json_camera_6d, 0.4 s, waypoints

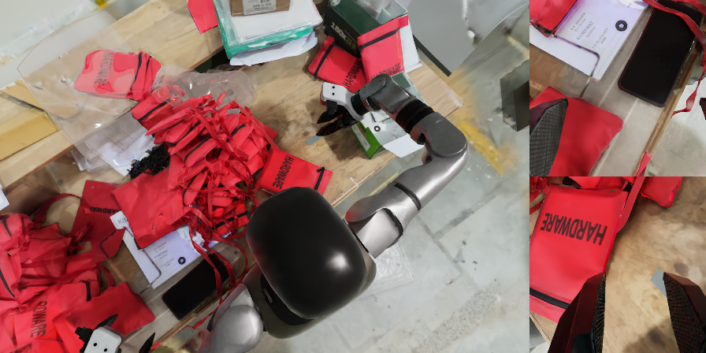R 136 -120 819, -66 34 67, 12 -84 53, 33. L -263 302 673, 28 -38 88, 92 38 -12, 82. Camera 876, -2 -28 -96
{"right": {"position": [0.136, -0.120, 0.819], "rotation": [-0.744, -0.429, -0.512, 0.117, -0.838, 0.533], "gripper": 0.033}, "left": {"position": [-0.263, 0.302, 0.673], "rotation": [0.292, -0.844, -0.450, 0.916, 0.382, -0.123], "gripper": 0.082}}

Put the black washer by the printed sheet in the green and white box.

{"right": {"position": [0.017, 0.003, 0.824], "rotation": [-0.765, -0.234, -0.600, -0.122, -0.862, 0.492], "gripper": 0.034}, "left": {"position": [-0.263, 0.302, 0.673], "rotation": [0.292, -0.844, -0.450, 0.916, 0.382, -0.122], "gripper": 0.082}}
